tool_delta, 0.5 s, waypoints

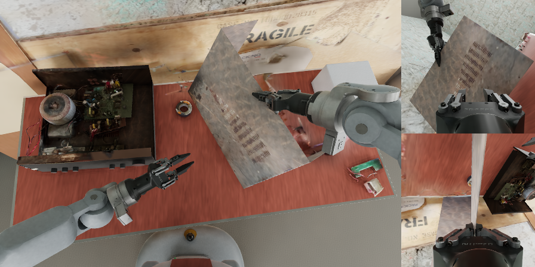R 171 606 334, -53 67 52, -84 -33 -44, 3. L -3 753 192, 88 -8 47, 32 83 -45, 36. Camera 936, 4 94 34, 100 -4 0

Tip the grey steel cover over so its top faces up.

R484521513518486524497 L500500500500500500499
